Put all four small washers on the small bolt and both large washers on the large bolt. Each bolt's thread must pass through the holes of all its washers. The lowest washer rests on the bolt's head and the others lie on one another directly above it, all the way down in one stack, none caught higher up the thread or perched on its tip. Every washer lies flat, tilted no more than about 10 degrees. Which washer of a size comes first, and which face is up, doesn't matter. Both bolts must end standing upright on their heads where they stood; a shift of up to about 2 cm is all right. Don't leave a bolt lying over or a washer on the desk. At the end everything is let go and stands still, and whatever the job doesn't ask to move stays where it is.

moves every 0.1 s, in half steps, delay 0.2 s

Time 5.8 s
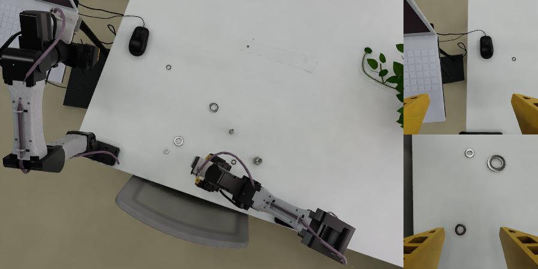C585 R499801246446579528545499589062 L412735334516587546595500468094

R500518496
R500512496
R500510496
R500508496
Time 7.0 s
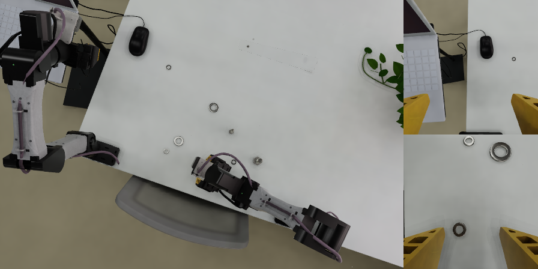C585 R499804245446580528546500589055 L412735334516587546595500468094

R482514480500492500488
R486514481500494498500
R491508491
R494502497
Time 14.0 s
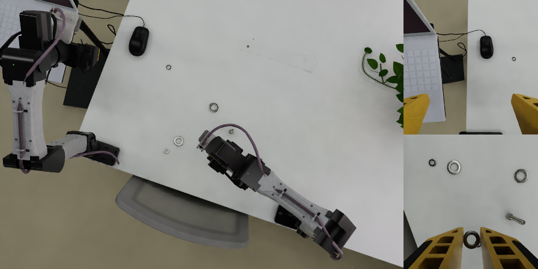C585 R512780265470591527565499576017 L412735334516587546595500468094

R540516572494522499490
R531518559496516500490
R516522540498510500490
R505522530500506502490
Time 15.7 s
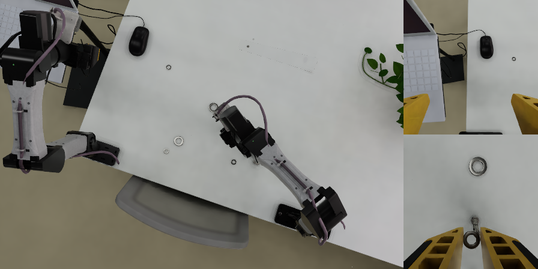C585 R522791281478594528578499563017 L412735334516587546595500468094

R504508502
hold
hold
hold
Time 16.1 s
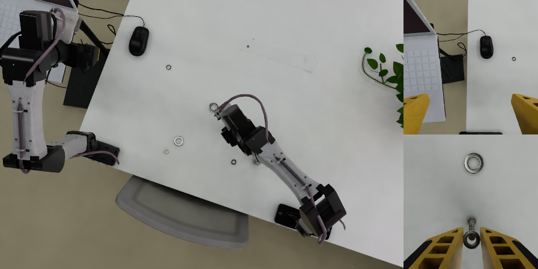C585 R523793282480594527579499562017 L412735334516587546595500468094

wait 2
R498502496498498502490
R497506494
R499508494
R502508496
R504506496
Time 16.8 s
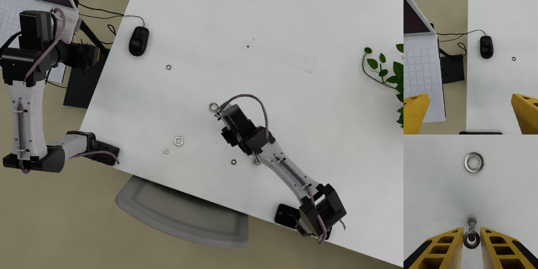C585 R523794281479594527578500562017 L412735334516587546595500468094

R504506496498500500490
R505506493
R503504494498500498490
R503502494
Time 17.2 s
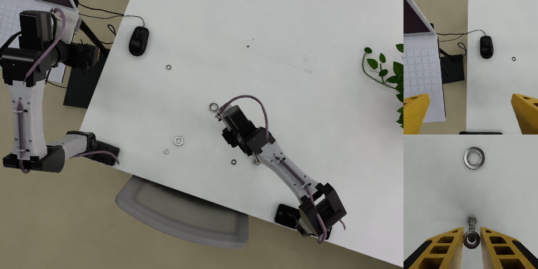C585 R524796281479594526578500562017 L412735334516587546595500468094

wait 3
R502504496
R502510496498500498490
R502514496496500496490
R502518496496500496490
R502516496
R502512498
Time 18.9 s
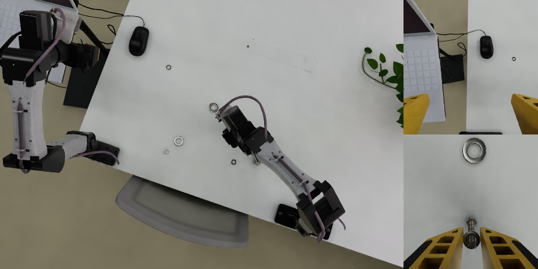C585 R524799280481595524578500562017 L412735334516587546595500468094

hold
R500502500
R500506502502500504490
R500512502504500504490
R500514502504500504490
R498512502505500506490
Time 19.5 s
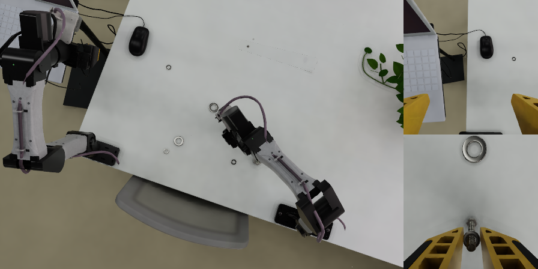C585 R524801280480595524578500562017 L412735334516587546595500468094

R498508504505500506490
R498510504505500506490
R498510504507500505490
R498512504507500505490
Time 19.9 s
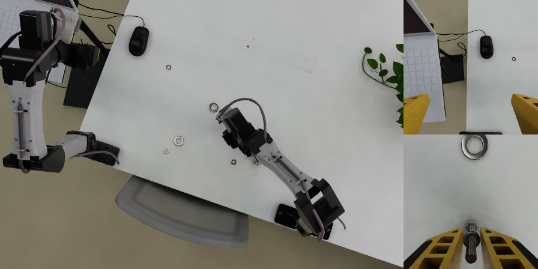C585 R524803280479594526578500562017 L412735334516587546595500468094

R500510504507500505490
R498508504507500505490
R498510504507500505490
R498506504507500505490
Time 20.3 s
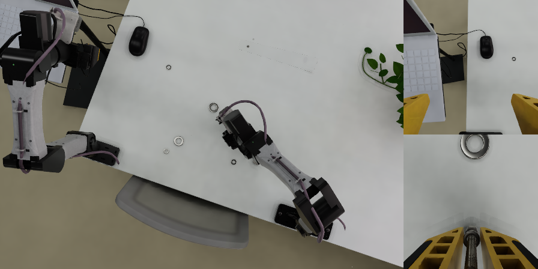C585 R524806280477593528579500562017 L412735334516587546595500468094

R498502504504500504490
R498498504
R499494506
R497494506
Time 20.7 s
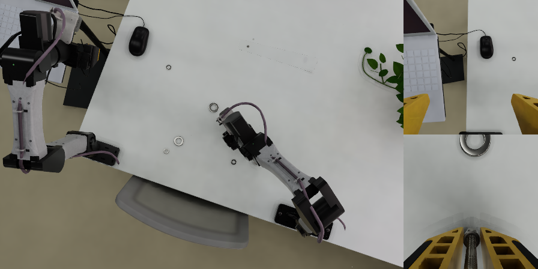C585 R524808280476593529579500562017 L412735334516587546595500468094

R497494506
R497494506
R498496504
R500496502
hold
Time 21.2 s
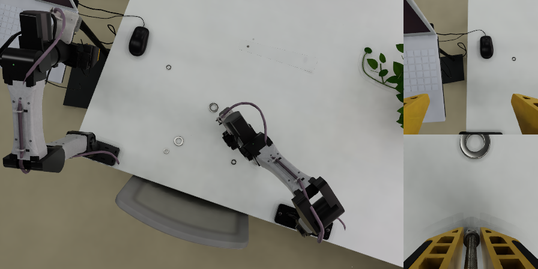C585 R524808280476592530579500562017 L412735334516587546595500468094

R500496502
R500496502
R500496502
R500496502
R500496502
R500496500
R500496500
hold
R500496500
R498496500
R498496500
R498496500
R498496500
R498496500
R498496500
R500496502
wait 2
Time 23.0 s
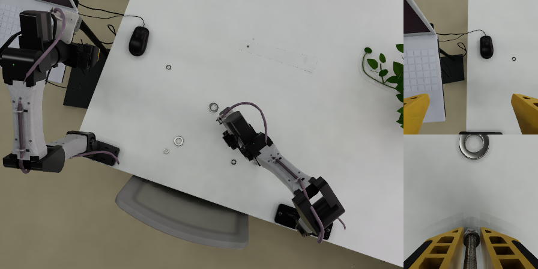C585 R524808280475592530579501562017 L412735334516587546595500468094

hold
hold
R500500500500500502521
R500500500500500500521
R500500500500500500516
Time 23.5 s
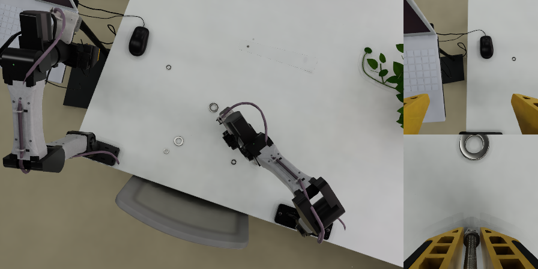C585 R524807280475592531579501562021 L412735334516587546595500468094

hold
hold
hold
R491476511507500505500
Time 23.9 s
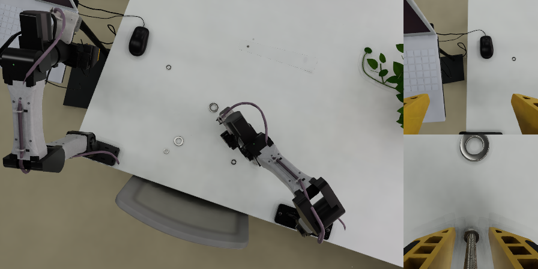C585 R524807281475592531579501562037 L412735334516587546595500468094

R482452524513500509500
R482432522511500509500
R484422520509500507500
R477410533511500507500
R467400546513500509500
R443426583517502512516
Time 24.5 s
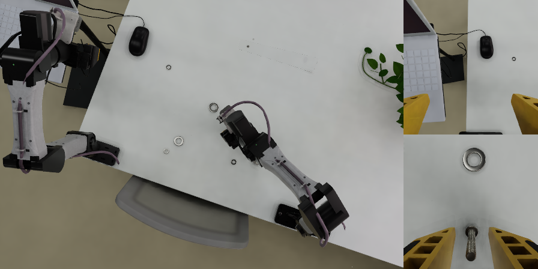C585 R523798282473590533578501562037 L412735334516587546595500468094

R425454609520502514516
R429522604515502510508
R445582582511504505500
R471604545504502502500
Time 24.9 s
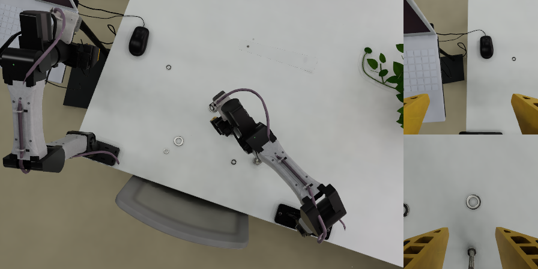C585 R511788298464581545579501562053 L412735334516587546595500468094

R488600523502502500500
R500588504
R508590495493502493500
R509578493491502493500
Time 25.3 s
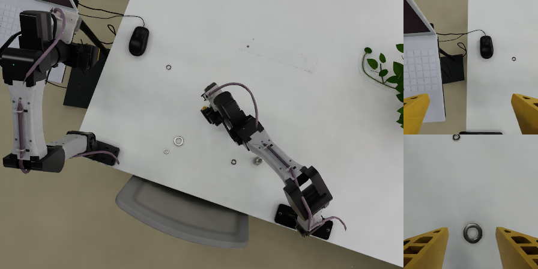C585 R507797303461577550579500562053 L412735334516587546595500468094

R510564495493502493500
R508550497493502493500
R508544497495502494500
R506544497493502495500
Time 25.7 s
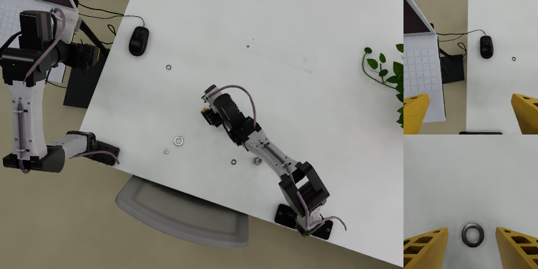C585 R507802303461578549579501562053 L412735334516587546595500468094

R508542497493502493500
R508542497493502493500
R508542497493502493500
R506534497495502494500
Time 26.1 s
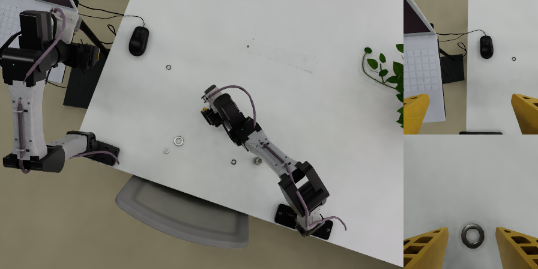C585 R507803303461578549579501562053 L412735334516587546595500468094

R504516500
R502504502
hold
hold
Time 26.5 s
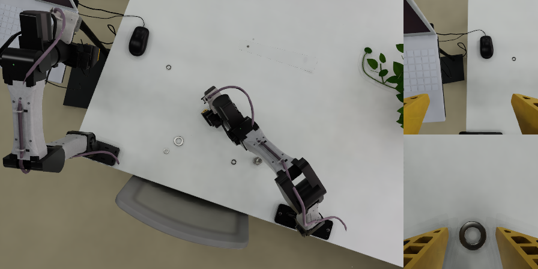C585 R508807302463580547579500561053 L412735334516587546595500468094

R502506500498500498500
R502512498
R502512498
R504514496498498498500
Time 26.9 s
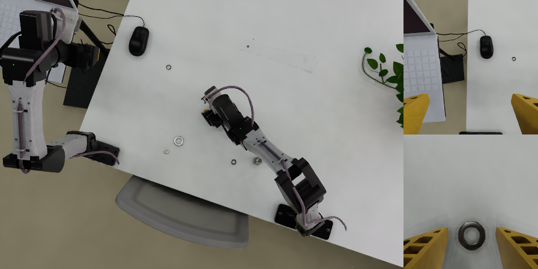C585 R508808302464581547579500561053 L412735334516587546595500468094

R504514496
R504516496496498498500
R501518494
R501516494496498498500
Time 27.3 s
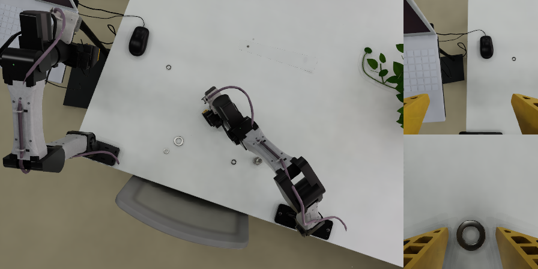C585 R509809302464581546579500561053 L412735334516587546595500468094

R499514494
R499514494
R501516494496498498500
R501520494
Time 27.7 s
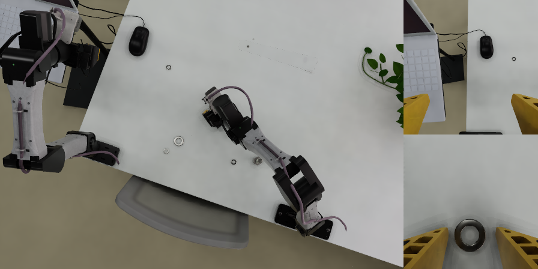C585 R509810302465582546579500561053 L412735334516587546595500468094

R501524492494498497500
R500500500500500500500
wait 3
R500500500500500500460
R500502500500500500460
R500502500500500500467
R500500500500500500466
R500500500500500500466
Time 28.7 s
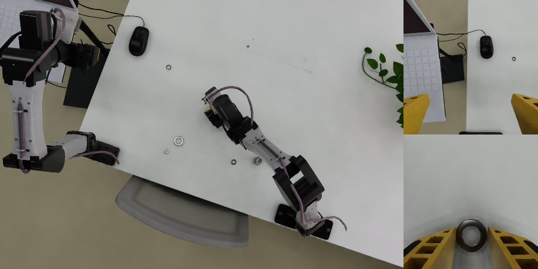C585 R509810302465582546579500561035 L412735334516587546595500468094

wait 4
R491472511507500505490
R482442522511500509490
R482422520511500509490
R482400518509500507490
R490366505509500507490
R496330496511500509490
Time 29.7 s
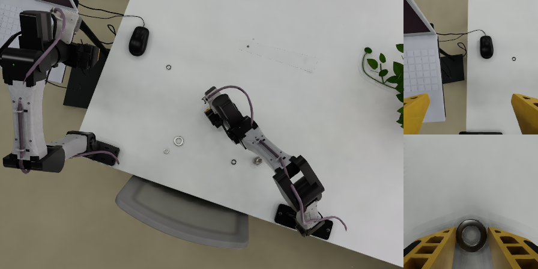C585 R509810302466583544579500561035 L412735334516587546595500468094

R515312472511500509490
R531314450511500509490
R552352422507500505490
R568394400502500502490
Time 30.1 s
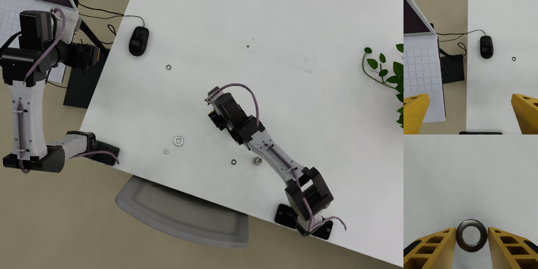C585 R514791296469586541579500561035 L412735334516587546595500468094

R582444383496500496490
R585468378494500497490
R584476382494500497490
R582478387496500498490
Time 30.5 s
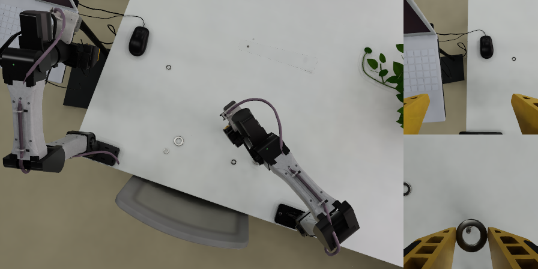C585 R528781278472588538579499561035 L412735334516587546595500468094

R570486404498500500490
R559494415498502500490
R545504435
R537512448
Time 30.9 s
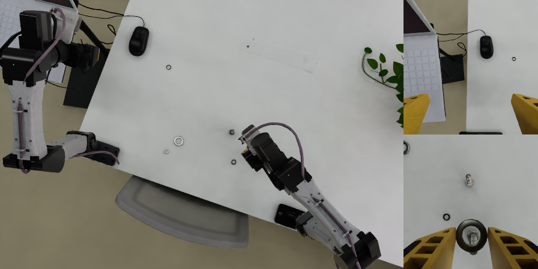C585 R541781260474591534579499562035 L412735334516587546595500468094

R522514465500500502490
R512516479
R503518492
R499520494
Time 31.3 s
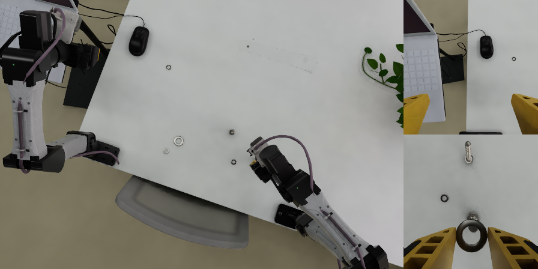C585 R546785254476592532579499561034 L412735334516587546595500468094

R500518498505502506490
R504520500
R504514502502504504490
R506508501
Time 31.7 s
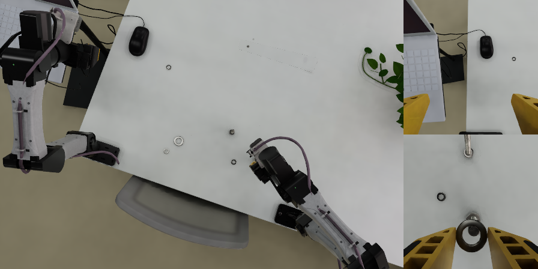C585 R547791254475591533579499561034 L412735334516587546595500468094

hold
hold
R498496498
R498496500
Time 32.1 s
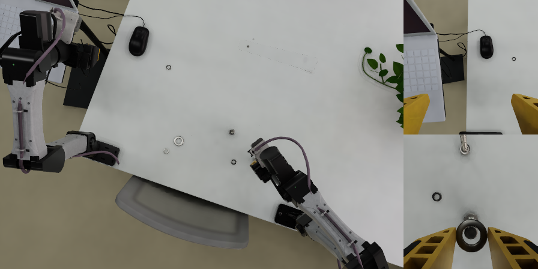C585 R547792254476591533580499560034 L412735334516587546595500468094

R498496498
R498494500
R498494500
R498494500
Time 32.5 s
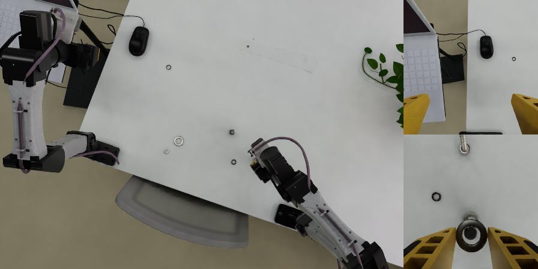C585 R548792254476591533580499560034 L412735334516587546595500468094

R500496500
hold
hold
hold
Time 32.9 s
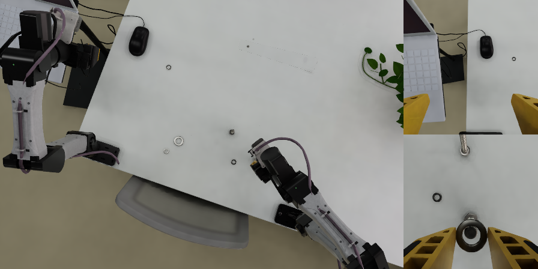C585 R547791254475591534580499560034 L412735334516587546595500468094

hold
R498504498498500502490
R494508497498498504490
R496510496
R498510496
R500510496
